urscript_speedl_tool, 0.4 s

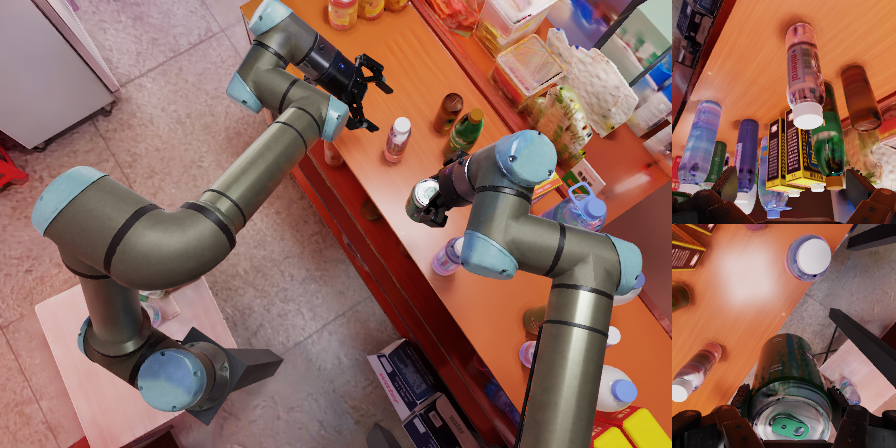R 174 937 280, -25 96 11, -40 0 -92, 65. L 100 1007 490, 74 61 -29, 37 0 93, 88. Camera 2058, 0 97 24, 100 0 0

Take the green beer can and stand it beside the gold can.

speedl(in_tool([-0.104, -0.117, 0.134, -0.08, 0.00, -0.27]), a=5) # right
rq_move(184) # right
speedl(in_tool([-0.026, -0.212, -0.070, -0.17, -0.18, -0.13]), a=5) # left
rq_move(0) # left
